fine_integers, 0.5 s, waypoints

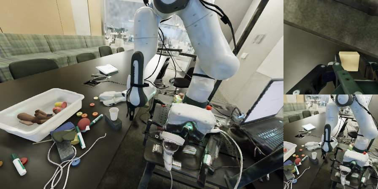R 351 31 14, -1 0 -100, -33 94 0, 32. Camera 193 562 563, 17 -84 -52, -95 -28 15
35053,3078,1397,5236,-30871,41,3152

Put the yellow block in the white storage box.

35830,2684,12241,5181,-31053,54,2
